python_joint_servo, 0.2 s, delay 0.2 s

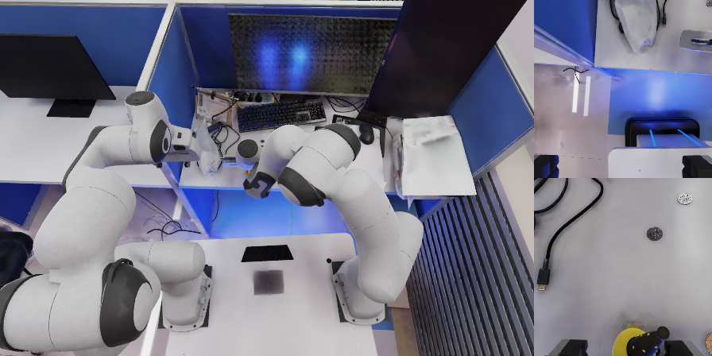R joints 55 39 -16 -120 -17 176 107, 478 96 58, 36 8 -93, 0 -100 -9, 47. L joints 1 -40 -1 -157 0 115 46, 319 314 327, -5 0 -100, 0 -100 0, 78. Camera -186 16 1115, 49 -1 -87, -3 -100 -1
right.servo_j([0.961, 0.678, -0.272, -2.095, -0.297, 3.071, 1.872])
right.gripper.move(0.047)
left.servo_j([0.019, -0.690, -0.016, -2.740, -0.004, 2.002, 0.804])
left.gripper.move(0.078)

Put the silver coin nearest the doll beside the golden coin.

right.servo_j([0.687, 0.585, -0.049, -1.989, -0.199, 2.781, 1.629])
right.gripper.move(0.039)
